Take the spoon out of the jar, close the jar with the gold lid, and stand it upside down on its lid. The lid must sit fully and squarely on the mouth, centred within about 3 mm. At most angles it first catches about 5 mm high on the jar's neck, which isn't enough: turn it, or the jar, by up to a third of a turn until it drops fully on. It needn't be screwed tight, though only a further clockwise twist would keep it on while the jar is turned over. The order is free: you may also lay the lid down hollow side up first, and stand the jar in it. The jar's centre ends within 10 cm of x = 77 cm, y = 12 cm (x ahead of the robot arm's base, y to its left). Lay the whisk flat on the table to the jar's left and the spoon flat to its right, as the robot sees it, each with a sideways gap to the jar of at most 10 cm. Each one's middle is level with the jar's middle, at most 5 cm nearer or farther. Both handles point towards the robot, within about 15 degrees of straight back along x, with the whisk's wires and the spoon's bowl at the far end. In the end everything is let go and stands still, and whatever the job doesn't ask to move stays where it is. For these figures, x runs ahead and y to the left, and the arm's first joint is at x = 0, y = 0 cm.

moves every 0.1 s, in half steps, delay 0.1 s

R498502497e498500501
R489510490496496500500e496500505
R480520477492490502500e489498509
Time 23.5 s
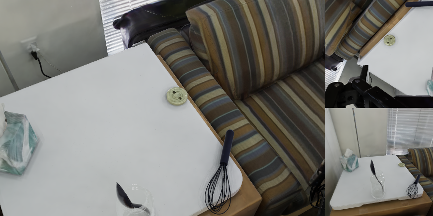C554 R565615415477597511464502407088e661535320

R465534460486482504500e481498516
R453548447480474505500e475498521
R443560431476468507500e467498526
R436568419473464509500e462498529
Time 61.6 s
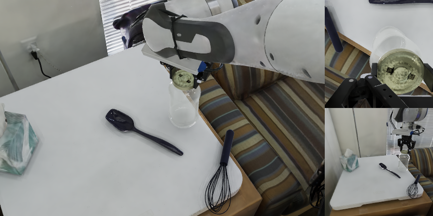C554 R521689408502600497413503550065e580577317

R472520523507500505490
R474514522507500505490
R474514520507500505490
R474514520507500505490
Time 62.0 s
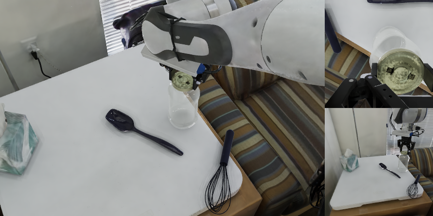C554 R521690409501600497414503550065e579578318

R474514520507500505490
R480514517506500503490
R487514514
R496512509
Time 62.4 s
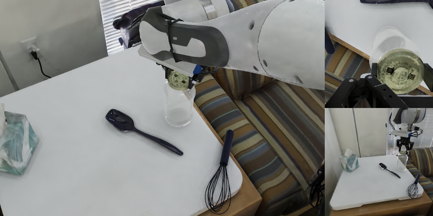C554 R518690410499600499414500551066e579579318

R501512506
R503512505
R505512504
R506512503
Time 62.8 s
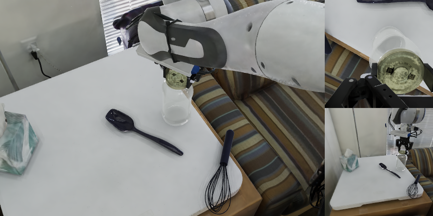C554 R516690411498600500414499551066e578580318

R508512502
R507512500
R507512500
R507512500501498497523
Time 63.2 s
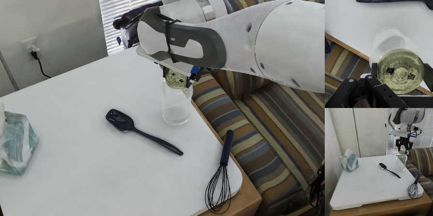C554 R516690411498600500414499551066e578580318

R507512500501498497523
R507512500501498497523
R506508499501498497516
R501498497500498500507
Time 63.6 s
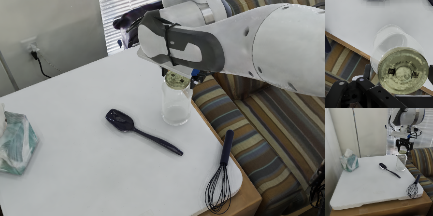C554 R518693412500600501414500551085e577581318

R494488494
R493484492
R498486492
R500488493
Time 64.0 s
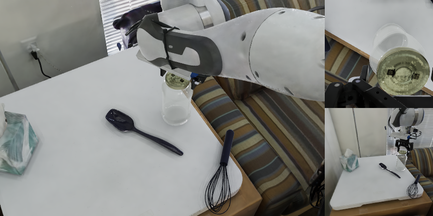C554 R517693412500600501414500550088e577583318

R503490494
R505492493
R508496493
R511470491
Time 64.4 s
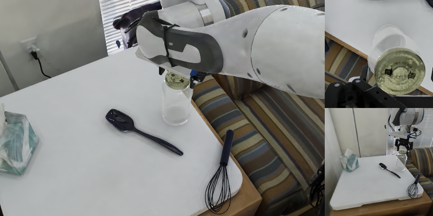C554 R516692412499600501413499550088e577581318

R510442489
R512426512485508514500
R516422532469514525500
R527454549451522543500
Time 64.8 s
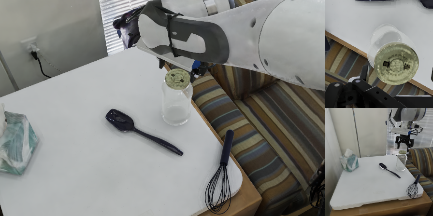C554 R516685413496600499415496552088e579578319

R532484562437528555500
R533510548428530563500
R532526530426528564500
R527532510427528566500
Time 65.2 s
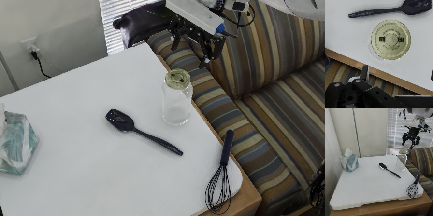C554 R523683422467591473425492566088e585573338

R523538496428526563500
R525548488431528564500
R531564489433528564500
R538586489437530567500
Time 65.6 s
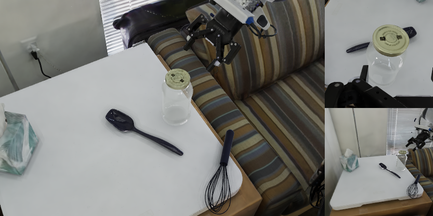C554 R527686422434558453438493579088e593576359

R543604491441532569500
R543626491450530564500
R540642493455528559500
R519644493469518539500
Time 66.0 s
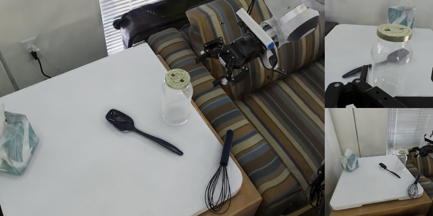C554 R533697420412517456455496589088e599591376

R500642493478508522500
R477604488487500510500
R459566482490494503500
R469538486493494500500
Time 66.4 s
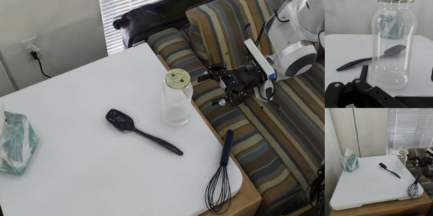C554 R533713419407500462462498593088e602609384

R486528492494496497500
R502532496493498495500
R511536498491500493500
R515538498491500493500
